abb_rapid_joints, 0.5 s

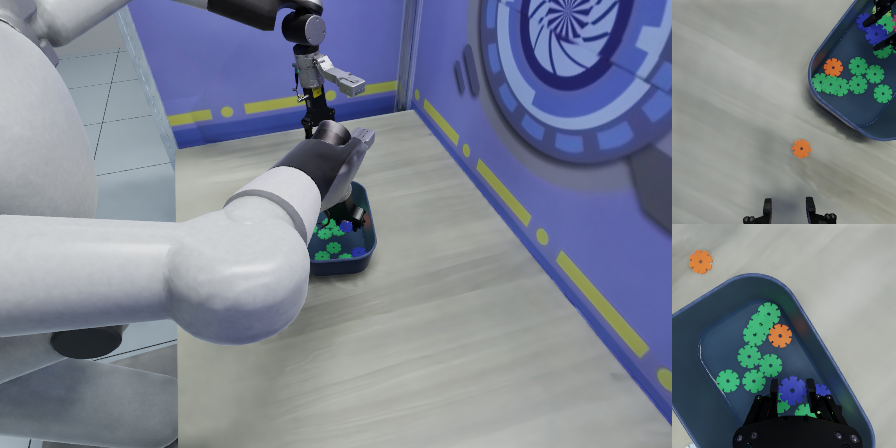R joints 80 8 -101 -65 103 52 -19, 489 84 60, 22 26 -94, 76 -65 0, 32. L joints -99 48 123 -67 -46 34 -55, 501 348 105, 8 -15 -99, -87 -49 0, 40. Camera 319 -512 681, 17 68 -71, 97 -26 -2
T_ROB_R: MoveAbsJ [80.2,7.5,-101.2,-65.0,103.4,52.1,-18.8], vmax, fine, tool0;
T_ROB_R: g_MoveTo 31.6;
T_ROB_L: MoveAbsJ [-99.4,47.9,123.3,-67.5,-45.9,34.0,-54.9], vmax, fine, tool0;
T_ROB_L: g_MoveTo 39.8;

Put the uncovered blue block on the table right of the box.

T_ROB_R: MoveAbsJ [84.6,15.9,-100.0,-74.1,105.8,54.7,-19.8], vmax, fine, tool0;
T_ROB_R: g_MoveTo 28.6;
T_ROB_L: MoveAbsJ [-99.3,47.5,122.3,-69.1,-48.2,38.0,-53.0], vmax, fine, tool0;
T_ROB_L: g_MoveTo 40.1;
